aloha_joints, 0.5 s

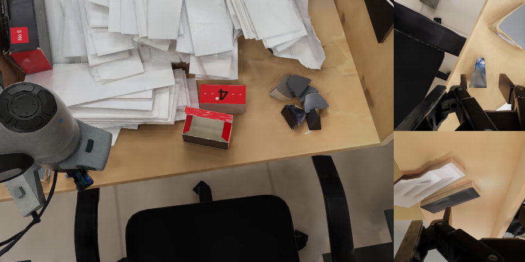R joints -2 -64 -8 -159 -5 127 -6, 353 -506 403, 51 -1 -86, -1 100 -2, 87. L joints 69 14 -103 -164 46 150 -15, 241 243 38, 3 14 -99, 89 45 9, 46. Camera 6 -11 861, 32 0 -95, -13 -99 -5
[1.197, 0.252, -1.805, -2.870, 0.804, 2.620, -0.269, 0.53, -0.028, -1.110, -0.143, -2.770, -0.084, 2.208, -0.113, 0.99]

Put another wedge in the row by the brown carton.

[1.072, 0.191, -1.689, -2.880, 0.760, 2.686, -0.258, 0.52, -0.028, -1.110, -0.143, -2.770, -0.084, 2.208, -0.113, 1.00]
